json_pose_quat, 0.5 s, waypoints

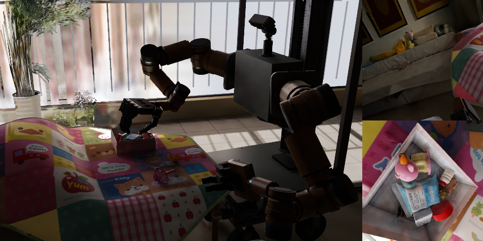R 538 -166 125, 31 19 -93, -95 15 -28, 53, tips -94 -73 149, -105 -127 154, -81 -145 152, -37 -90 42, -19 -109 34. L 429 512 100, 91 2 -40, 16 -94 31, 151, tips -95 46 167, -184 208 114, -159 232 111, -37 91 42, -19 109 34. Camera 942 1615 843, -32 -88 -34, -94 34 0
{"right": {"position": [0.538, -0.166, 0.125], "rotation": [0.181, -0.651, 0.736, -0.033], "gripper": 0.053, "thumb": [-0.094, -0.073, 0.149], "index": [-0.105, -0.127, 0.154], "middle": [-0.081, -0.145, 0.152], "ring": [-0.037, -0.090, 0.042], "little": [-0.019, -0.109, 0.034]}, "left": {"position": [0.429, 0.512, 0.100], "rotation": [0.089, 0.824, 0.153, 0.539], "gripper": 0.151, "thumb": [-0.095, 0.046, 0.167], "index": [-0.184, 0.208, 0.114], "middle": [-0.159, 0.232, 0.111], "ring": [-0.037, 0.091, 0.042], "little": [-0.019, 0.109, 0.034]}}

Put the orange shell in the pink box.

{"right": {"position": [0.414, -0.043, 0.076], "rotation": [0.025, -0.609, 0.792, -0.033], "gripper": 0.052, "index": [-0.106, -0.128, 0.153], "middle": [-0.081, -0.146, 0.152]}, "left": {"thumb": [-0.094, 0.046, 0.167], "middle": [-0.159, 0.231, 0.111]}}
